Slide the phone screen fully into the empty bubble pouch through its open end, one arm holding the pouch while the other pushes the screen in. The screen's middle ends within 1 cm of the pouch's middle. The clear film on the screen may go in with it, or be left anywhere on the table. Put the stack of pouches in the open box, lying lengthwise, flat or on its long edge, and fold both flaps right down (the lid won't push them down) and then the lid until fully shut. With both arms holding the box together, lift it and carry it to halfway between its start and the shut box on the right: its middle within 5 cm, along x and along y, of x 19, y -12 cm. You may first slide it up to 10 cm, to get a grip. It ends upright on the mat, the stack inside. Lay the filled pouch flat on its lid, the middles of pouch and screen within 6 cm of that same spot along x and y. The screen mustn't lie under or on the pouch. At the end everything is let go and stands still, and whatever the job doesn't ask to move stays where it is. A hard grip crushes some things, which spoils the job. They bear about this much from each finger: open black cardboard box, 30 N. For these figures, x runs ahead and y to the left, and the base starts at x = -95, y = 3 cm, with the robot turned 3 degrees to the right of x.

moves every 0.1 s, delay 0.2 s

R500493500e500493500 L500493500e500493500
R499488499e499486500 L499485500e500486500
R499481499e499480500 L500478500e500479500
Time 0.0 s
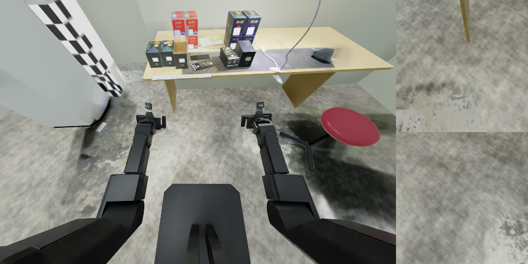C559 R579628353511552585599484496099e582605235 L437630352489555583599514504099e434605235

R499475499e500474500 L499473500e500473500
R499470499e500469500 L499469500e500469500
R499467499e500465500 L499465500e500465500
R499463500e499462500 L500461500e500461500
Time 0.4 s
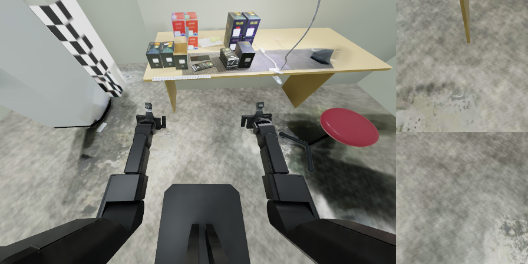C560 R577627354511552585599484497099e580605236 L434630352488555583599514504099e431605235

R500461500e499458500 L501458501e501458500
R500460500e499454500 L499457502e501454500
R500460501e498450500 L498458502e501450500
R499460501e497446500 L499457501e502446500
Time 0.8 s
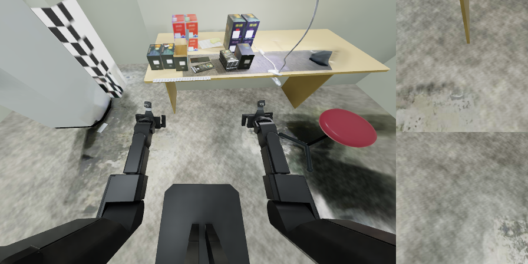C560 R576626353512552584599484496099e579607235 L434629352489556582599514504099e430607235

R499460501e496443500 L499457502e503442499
R499459502e495439499 L500457502e505439499
R499459502e493435499 L499457502e506435499
R499465503e492439499 L499462503e507439499
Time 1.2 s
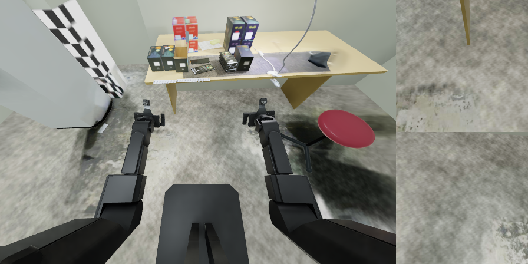C560 R577624352512553584599484496099e581608235 L435627351489556582599514504099e429608235

R499471503e491442499 L499469503e508442499
R500469502e491438499 L499467503e509438499
R500472502e491441499 L499470502e509441499
R500468502e491437499 L499466503e509437499
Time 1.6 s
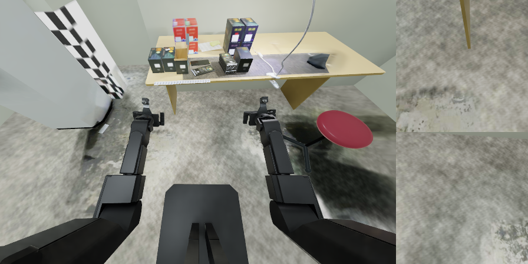C561 R584620347513552584599484495099e588605229 L442623347490556582599514503099e435605231

R500471502e491440499 L499469502e509440499
R500467503e491436499 L499465503e509436499
R500471502e491439499 L499469503e509439499
R500473503e491442499 L499471503e509442499
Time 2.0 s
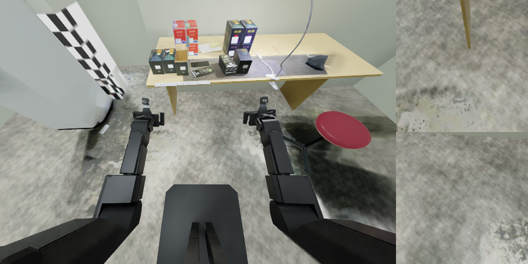C560 R576620350512553584599484496099e581605233 L433622348488556582599514505099e428604232

R500470502e491438499 L499467503e509438499
R500473502e491441499 L499469502e509441499
R500469502e491437499 L499466503e509437499
R500472502e491440499 L499469502e509440499
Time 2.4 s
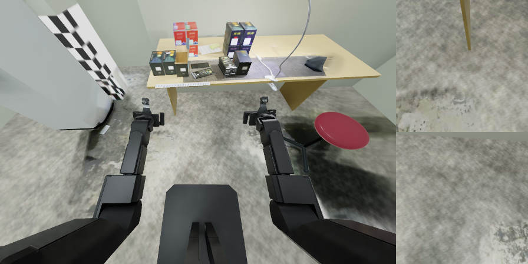C561 R576622350512552585599484496099e580606233 L433624349489556582599514504099e428606233

R499470502e491438499 L499468503e509438499
R500473502e491441499 L499471502e509441499
R500476503e491444499 L499474503e509444499
R500479502e491447499 L499476503e509447499
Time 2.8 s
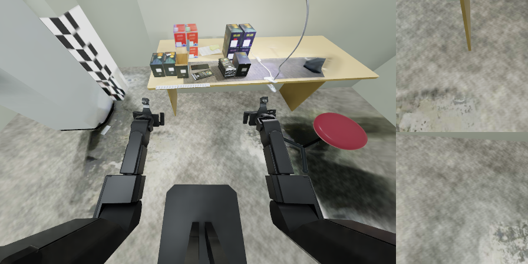C560 R580619351511552584599484496099e585604233 L437622349488556582599514505099e432604233

R500482501e491450499 L499479502e509450499
R500483501e491453499 L499480501e508453499
R500483501e492456499 L499480501e507456499
R499483500e492459499 L499481501e507459499
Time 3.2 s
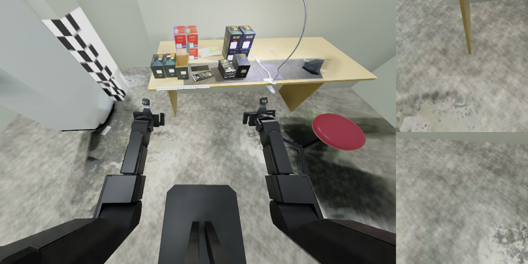C560 R575620350512552584599484495099e578603232 L432622350489555583599514503099e426603233

R499482501e492462499 L500482501e507462499
R500482501e493465499 L501482500e507465499
R501483500e495467499 L502482500e506467499
R500482500e496470499 L501482500e504470499
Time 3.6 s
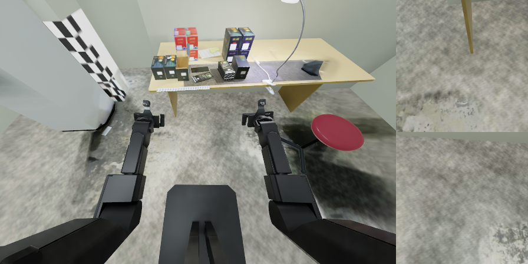C560 R582623349512552584599484496099e586603231 L439625348488555583599515504099e434603231

R500483500e497473499 L499483500e503473499
R499483500e497475499 L500483500e503475499
R500484499e499478499 L500484500e502478499
R500483500e499481499 L500484500e501481500
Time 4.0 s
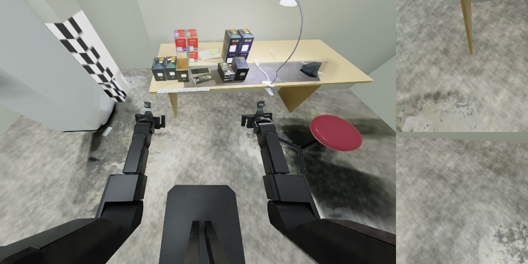C560 R580626348512553584599484496099e583604230 L437628347489555583599515504099e433604230

R500486500e500484500 L500485500e500484500
R500489500e500487500 L500488500e500487499
R500492500e500490500 L501491500e500490500
R500495500 L500494500
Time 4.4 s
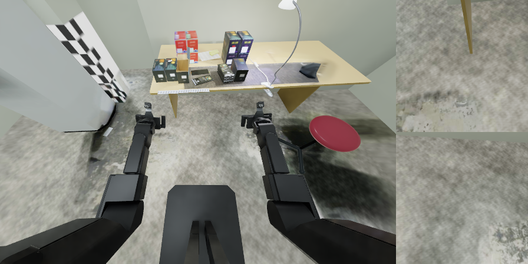C560 R581630351512553584599484496099e584607233 L438631350488555582599515504099e435607233

R499496501 L501497500
R500498500
R499498501
R500498501
R500498501
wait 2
R500495497498499500500 L507494488498505500481
R500491494495499501500 L514489475497509499481
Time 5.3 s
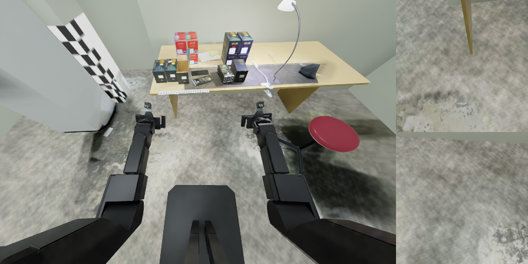C560 R579629351512553584599484496099e581606233 L436631350488555582599515504099e432606231

R502486493496499501500 L516485467497511499491
R504487496 L509490476498508500500
R505489495498499500500 L510486480499508501480
R503491491494499501500 L516486474497510499480
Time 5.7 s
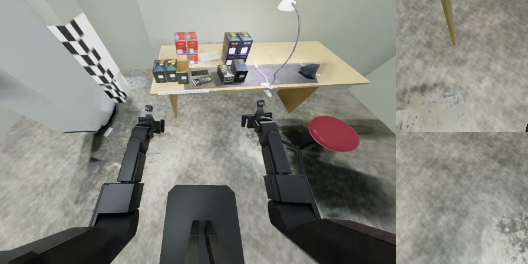C560 R578626349509558581599486499099e582606233 L442627340501560580599512490074e428605224

R505486492495500501500 L517485467497512499491
R504488495 L510490476498508500500
R504488496498499500500 L510488478499508501481
R504489493495499500500 L516487473497511500481
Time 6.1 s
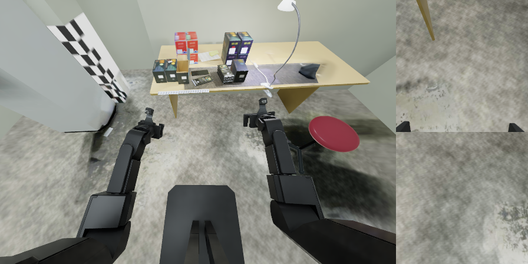C560 R578624346508564577599487500099e584606232 L447623331511563577597509479059e424604218

R506485494496499500500 L516486466496512500490
R504486498 L510490477498507500500
R504485498499500500500 L511488479499508500481
R503486495496499501500 L516488472497511499481
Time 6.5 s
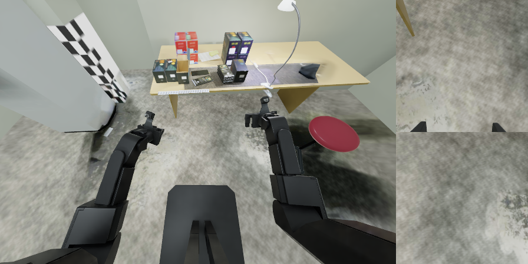C560 R578621343506569572599488503099e586605233 L452619321522566572594506466039e420602212

R503483496497499501500 L516486466496512501490
R506485499 L511491476497508501500
R504486498499499500500 L513488478499508500480
R503487494496499501500 L516488472497510499480
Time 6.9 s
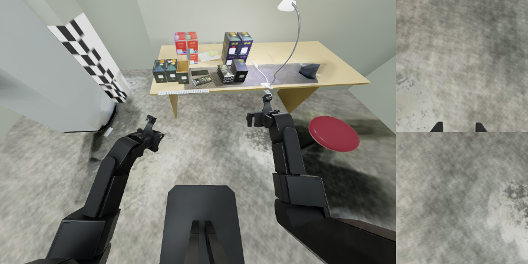C560 R578618340504574567599490505099e587604233 L459615311533569565588503453012e415599207

R505483496496499500500 L518487465496512499494
R504484499 L512491477498509500500
R504483497498499501500 L504495490500504501500
R503483491493499502500 L500498496
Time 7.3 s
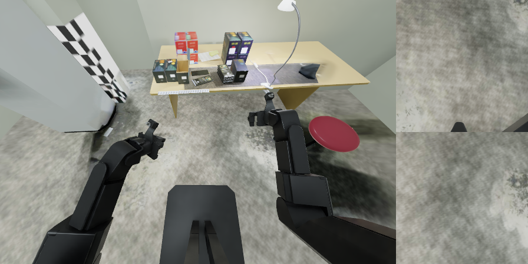C560 R579615339502578562599491507099e589604235 L464611302541570558582499443000e413597205

R506477492493499500500 L500499497
R505475494495498501500e520489510 L500500497
R504483497e520489505 L500499497
R505487496497498498500 L500500497
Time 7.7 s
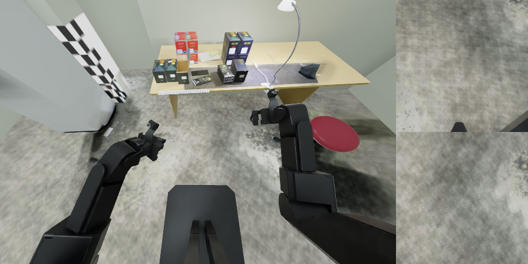C560 R580609334498586552599497510099e592602237 L464611302541570558582500442000e412596205

R499489493494498500500 L501499497
R499485497497498501500 L501500498
R501488499e535478506
R506491497499498496500e535477505
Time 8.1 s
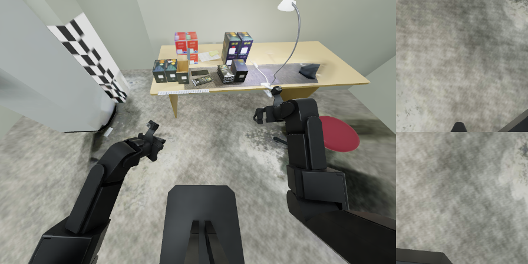C560 R580606331495589546599500511099e601597239 L464611301541570558582500442000e412596204

R499492495497498499500
R498490496497498499500
R500489497498498500500e530472510
R502489497498497499500
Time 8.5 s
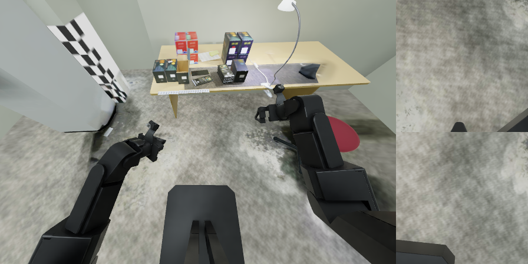C560 R580604330494591541599501512099e612589242 L464611301541571558581500442000e412596204

R503492497498498498500
R498495500e512486505
R498498500e509489503
R502497500
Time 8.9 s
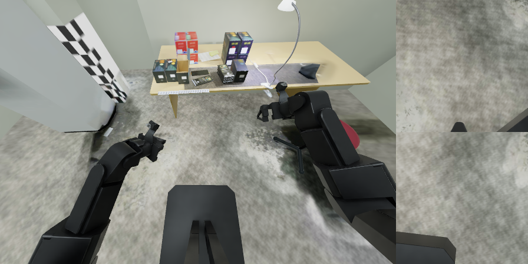C560 R580603329494592539599501513099e618584243 L464611301541571558581500442000e412596204

R499496500
R499497500
R499497501
R500498500
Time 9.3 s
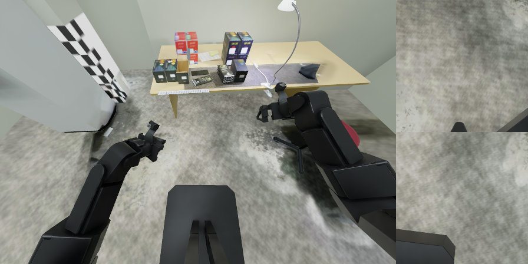C560 R581603329495592539599500514099e619582244 L464611301541571558581500442000e412596204

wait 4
B505500499
B510501499
B515501500
B518501501
